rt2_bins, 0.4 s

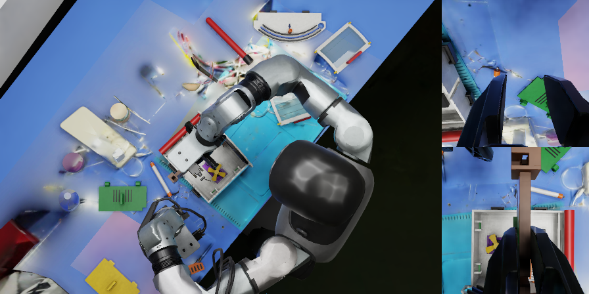R 268 62 185, 9 49 -86, 97 -22 -2, 8. L 252 200 88, 14 -1 -99, 33 94 4, 31. Camera 130 154 1206, 10 -15 -98, -84 -55 0

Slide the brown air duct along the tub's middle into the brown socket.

0 129 128 110 128 128 128 255 128 128 128 128 128 128 155
